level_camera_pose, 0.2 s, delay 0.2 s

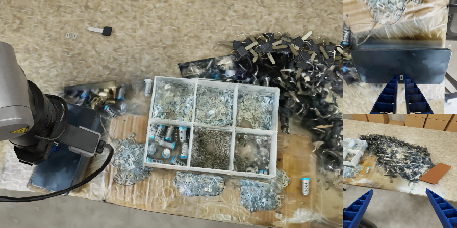R 476 688 -68, -4 59 81, 100 -3 7, 102. L -185 849 174, 6 100 -4, -25 -2 -97, 12. Camera 875, 5 96 27, 100 -5 0
R619672233496559581600497507102 L454712294506600496475498403012

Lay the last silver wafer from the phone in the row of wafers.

L454712294506600496475498403000
